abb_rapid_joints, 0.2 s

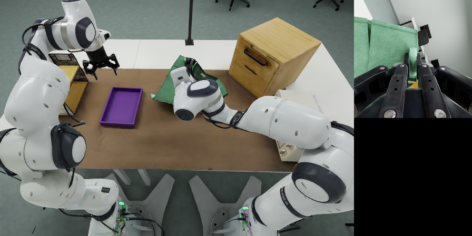R joints 37 -7 7 -120 -100 131 44, 569 -10 414, 99 -4 -10, 8 -34 94, 12. L joints 1 -7 -4 -98 -3 88 -19, 506 379 367, -3 -3 -100, 33 -94 2, 89. Camera -165 16 1008, 56 2 -83, 3 -100 -1
T_ROB_R: MoveAbsJ [37.5,-6.5,6.6,-119.9,-100.4,131.1,44.4], vmax, fine, tool0;
T_ROB_R: g_MoveTo 11.8;
T_ROB_L: MoveAbsJ [0.6,-6.6,-3.9,-97.6,-2.8,87.9,-19.4], vmax, fine, tool0;
T_ROB_L: g_MoveTo 88.9;

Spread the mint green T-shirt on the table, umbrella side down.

T_ROB_R: MoveAbsJ [39.0,-10.0,8.3,-124.7,-98.0,130.0,41.4], vmax, fine, tool0;
T_ROB_R: g_MoveTo 0.0;
T_ROB_L: g_MoveTo 89.0;
